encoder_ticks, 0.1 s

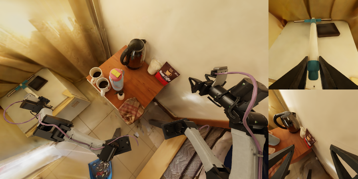R joints -19 49 59 -46 -15 -11, 268 -278 319, 83 -2 -56, -2 -100 1, 90. L joints 51 175 129 8 5 9, 439 757 -106, 55 56 -62, 67 -74 -8, 27. Camera 183 134 743, 21 -16 -96, -23 -97 11
1828,2600,2721,1529,1879,1923,90,2630,4034,3514,2135,2101,2151,27

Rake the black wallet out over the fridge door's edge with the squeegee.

1828,2600,2721,1529,1879,1923,90,2627,4033,3466,2188,2086,2148,0
